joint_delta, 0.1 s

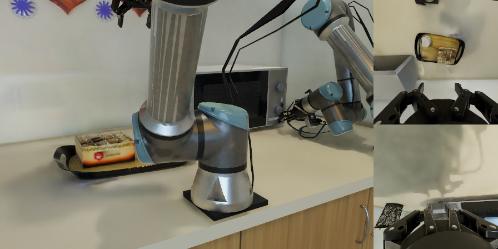R joints 101 -48 151 -250 -105 10, 444 -253 48, 84 -11 -53, 13 99 0, 43. L joints 73 -126 112 -104 -81 -16, 377 470 431, 49 2 -87, -4 100 0, 87. Camera -603 833 372, 85 -47 -23, -49 -87 0

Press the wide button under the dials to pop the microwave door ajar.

R495507488504504497477
